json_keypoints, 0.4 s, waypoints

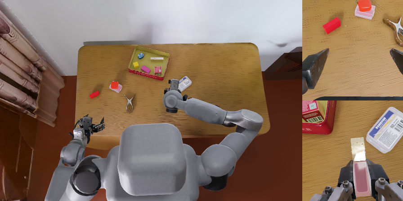R 477 -132 88, 50 -8 -86, -14 -99 1, 19. L 306 303 153, 75 -16 -64, -21 -98 0, 88. Camera -11 1 1405, 31 0 -95, -2 -100 0
{"right": {"points": [417.2, -122.5, 191.6, 479.9, -112.2, 87.9, 474.5, -151.2, 88.3]}, "left": {"points": [215.4, 321.3, 229.4, 294.7, 249.6, 152.6, 316.9, 355.5, 152.9]}}

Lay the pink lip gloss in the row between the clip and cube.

{"right": {"points": [347.8, -36.6, 169.3, 408.7, -29.0, 65.7, 408.0, -49.0, 65.8]}, "left": {"points": [215.4, 321.4, 229.5, 294.7, 249.7, 152.7, 316.9, 355.6, 153.0]}}
